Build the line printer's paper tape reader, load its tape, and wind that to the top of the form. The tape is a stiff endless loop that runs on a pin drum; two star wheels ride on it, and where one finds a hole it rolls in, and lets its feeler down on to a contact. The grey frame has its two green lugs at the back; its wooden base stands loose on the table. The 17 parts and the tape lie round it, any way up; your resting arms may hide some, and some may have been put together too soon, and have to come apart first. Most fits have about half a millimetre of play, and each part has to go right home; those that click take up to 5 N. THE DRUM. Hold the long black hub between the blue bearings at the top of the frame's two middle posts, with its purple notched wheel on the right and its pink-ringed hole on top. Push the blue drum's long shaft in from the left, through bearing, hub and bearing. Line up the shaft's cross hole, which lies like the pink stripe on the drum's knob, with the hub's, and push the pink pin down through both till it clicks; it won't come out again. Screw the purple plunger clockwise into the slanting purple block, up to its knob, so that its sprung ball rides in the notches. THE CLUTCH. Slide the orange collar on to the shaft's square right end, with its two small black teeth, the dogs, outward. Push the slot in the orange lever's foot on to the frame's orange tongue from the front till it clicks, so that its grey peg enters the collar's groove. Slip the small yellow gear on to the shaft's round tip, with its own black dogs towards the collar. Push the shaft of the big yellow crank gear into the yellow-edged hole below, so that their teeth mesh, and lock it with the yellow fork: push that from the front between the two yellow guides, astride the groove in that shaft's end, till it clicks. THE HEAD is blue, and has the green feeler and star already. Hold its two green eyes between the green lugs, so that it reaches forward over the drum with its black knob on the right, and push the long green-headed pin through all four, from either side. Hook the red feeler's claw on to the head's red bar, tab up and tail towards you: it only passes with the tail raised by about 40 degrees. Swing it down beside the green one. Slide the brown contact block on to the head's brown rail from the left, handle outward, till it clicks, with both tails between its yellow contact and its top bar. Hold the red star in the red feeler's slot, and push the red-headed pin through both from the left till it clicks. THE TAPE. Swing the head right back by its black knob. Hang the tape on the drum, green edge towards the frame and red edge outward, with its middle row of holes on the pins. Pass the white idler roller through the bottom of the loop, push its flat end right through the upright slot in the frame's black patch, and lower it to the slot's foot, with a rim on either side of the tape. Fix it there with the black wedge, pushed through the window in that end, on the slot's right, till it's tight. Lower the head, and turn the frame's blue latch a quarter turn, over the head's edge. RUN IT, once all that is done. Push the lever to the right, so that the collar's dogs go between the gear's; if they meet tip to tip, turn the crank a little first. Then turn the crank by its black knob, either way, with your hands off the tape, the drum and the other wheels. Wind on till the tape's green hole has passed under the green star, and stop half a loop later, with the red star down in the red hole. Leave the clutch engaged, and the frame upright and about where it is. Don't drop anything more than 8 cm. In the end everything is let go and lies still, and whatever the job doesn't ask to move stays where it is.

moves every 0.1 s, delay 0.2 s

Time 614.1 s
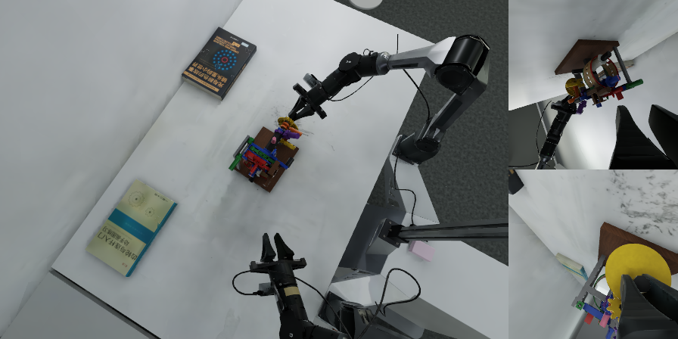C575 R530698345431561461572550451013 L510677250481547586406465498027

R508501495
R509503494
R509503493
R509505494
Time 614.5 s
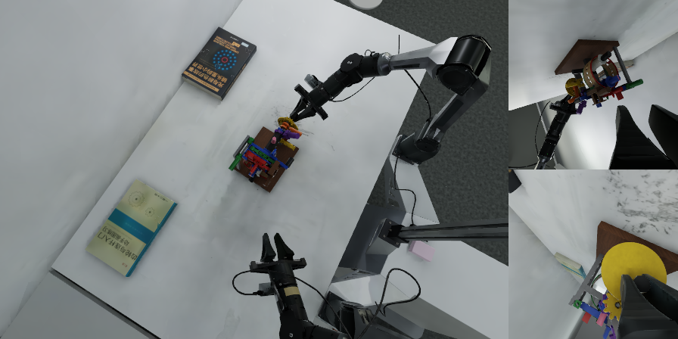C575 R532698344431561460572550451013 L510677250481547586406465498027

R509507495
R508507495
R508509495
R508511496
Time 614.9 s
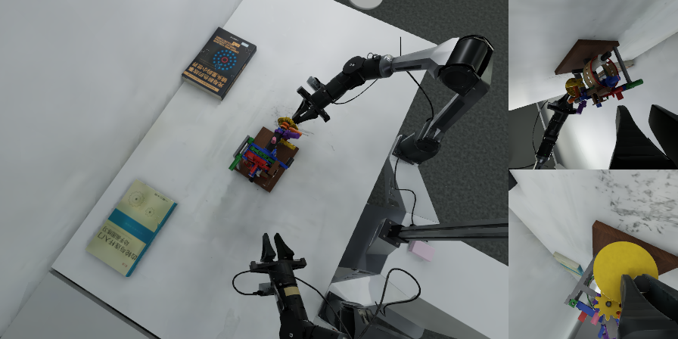C575 R534699343431560460571550451013 L510677250481547586406465498027

R508511496
R507515496
R508518495
R508519495499500497490
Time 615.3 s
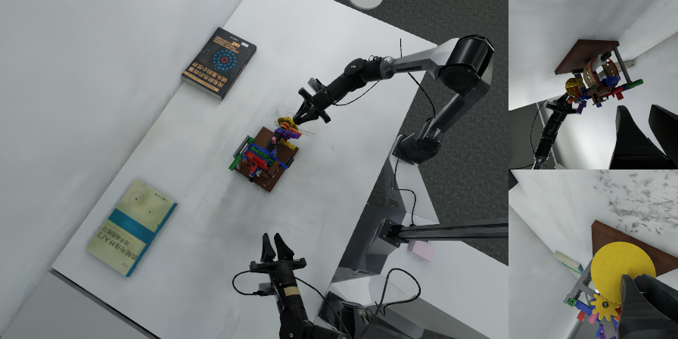C575 R534700343429559461570553451013 L510677250481547586406465498027

R507523496499500496490
R506526496498500495490
R506527497498500495490
R504529498498501494490
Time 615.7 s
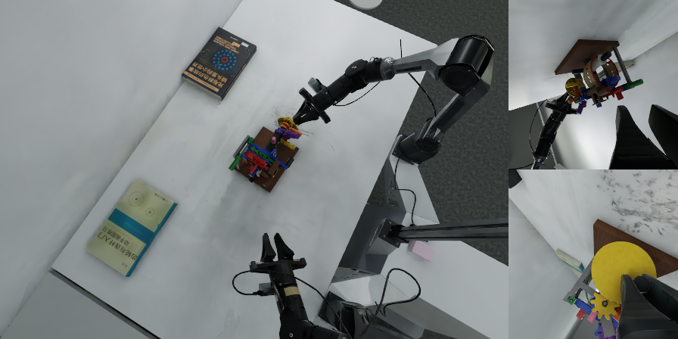C575 R534700343428557461569555452013 L510677250481547586406465498027

R500500500500500500490
R500500500
R500503500
R501504500
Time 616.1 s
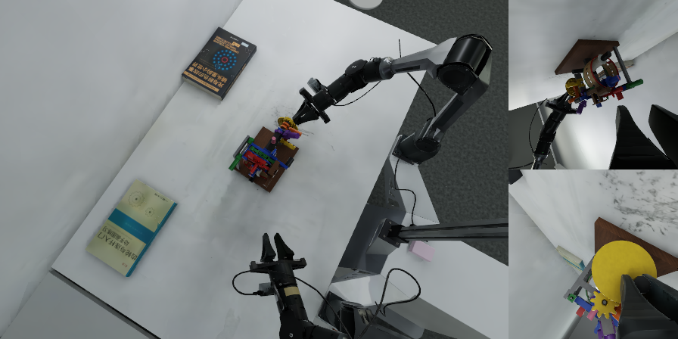C575 R534700343427556460568556453014 L510677250481547586406465498027

R501504500
R501504500
R502507499499501497490
R504509498499502496490
R506512497498502494490
R508514496498503492490
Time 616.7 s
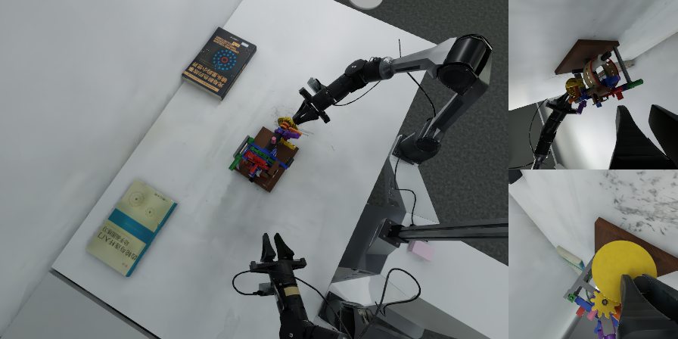C575 R534700343427556460569555453014 L510677250481547586406465498027

R508514497499502492490
R508516497499502493490
R508518497500502494490
R508519497500502494490
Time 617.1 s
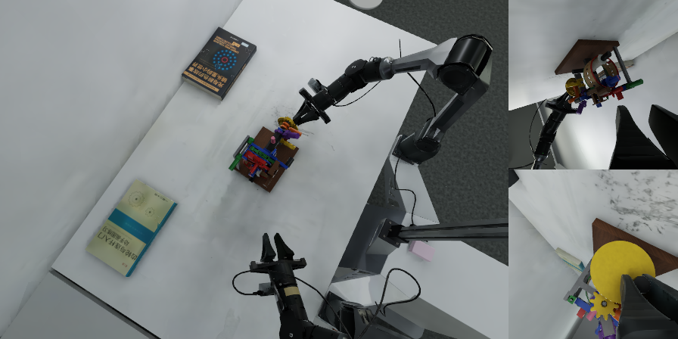C575 R534700342428557460569553451014 L510677250481547586406465498027

R509522496500501494490
R509524496500501494490
R509523496500501494490
R509523496499501493490
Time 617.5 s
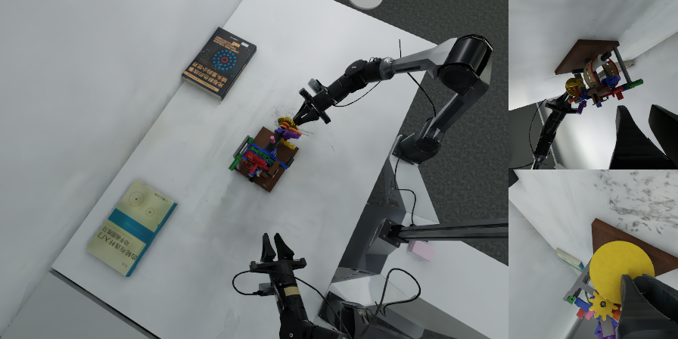C575 R534700342428557460569554451014 L510677250481547586406465498027

R509522496499501493490
R508522496499501493490
R508523497499501493490
R509523497499501493490
R509523497499501493490
R508523497499501493490
R507519497499501494490
R506515498499501494490
R505512498499501495490
R506516498499501494490
R507521497499501493490
R508522497499502493490
R507525498499502493490
R506529498499501493490
R506530498499501493490
R504532499499502492490
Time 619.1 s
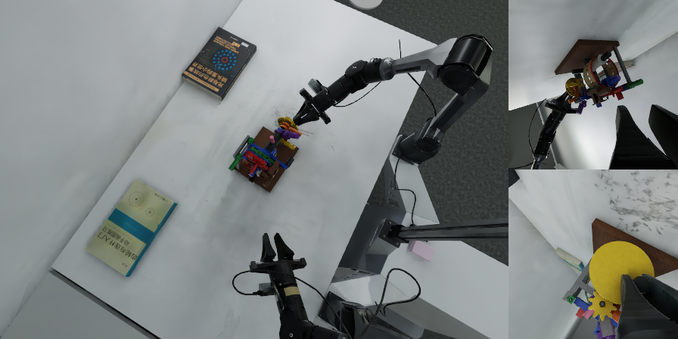C575 R534700342427556460569555452014 L510677250481547586406465498027

R502534500498502492490
R502535500498502491490
R500500500500500500490
R500500500500500500490
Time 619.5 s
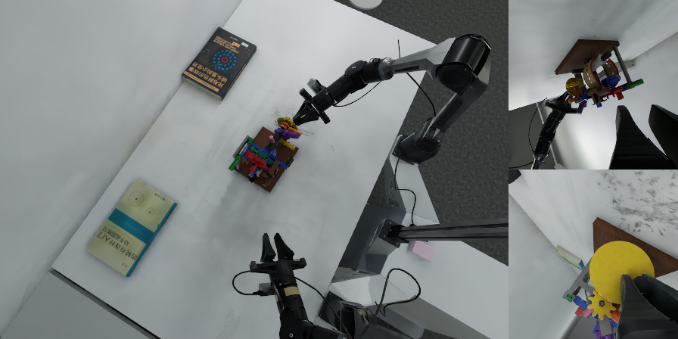C575 R533700342427555459568557454014 L510677250481547586406465498027

R501506499
R501507500
R504510499499501495490
R508513498499501493490
R510515497499501491490
R510515497500501492490
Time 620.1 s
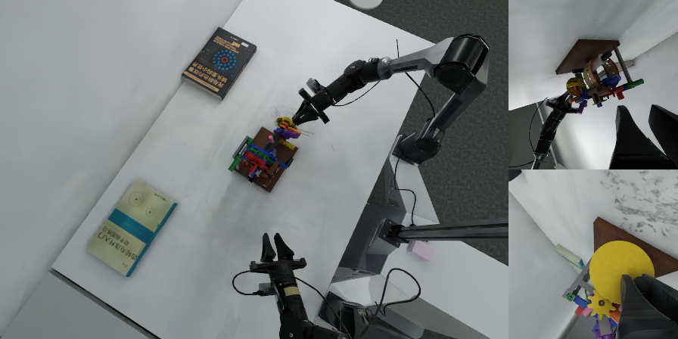C575 R533700342427555459569556453014 L510677250481547586406465498027

R513517496500501491490
R515518495501500490490
R516518494500500489490
R515515495500500491490
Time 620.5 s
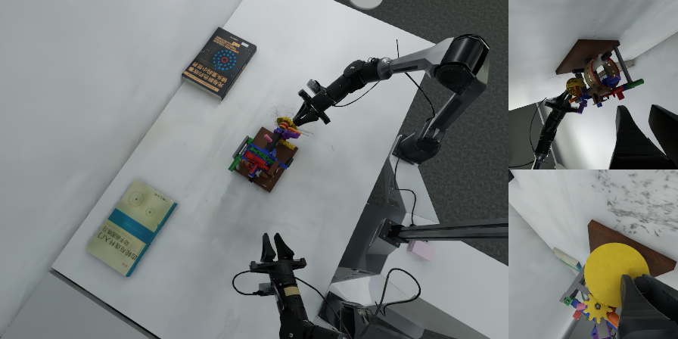C575 R534702342430558459571551452014 L510677250481547586406465498027

R515518497501499492490
R515521498502500493490
R514523499502500494490
R514526501503500494490
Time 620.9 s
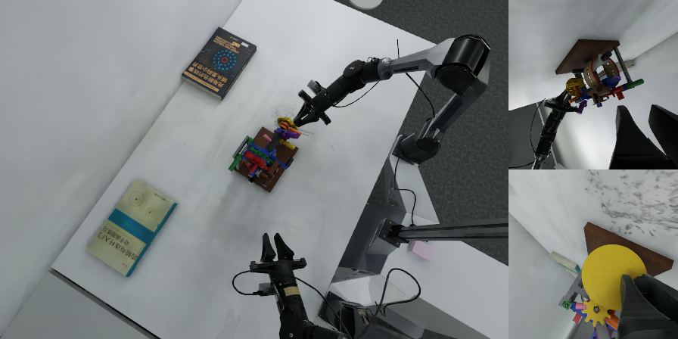C575 R535702342431560459572550451014 L510677250481547586406465498027

R512527502503501494490
R512529503502501493490
R510528504502502494490
R508526505502502494490
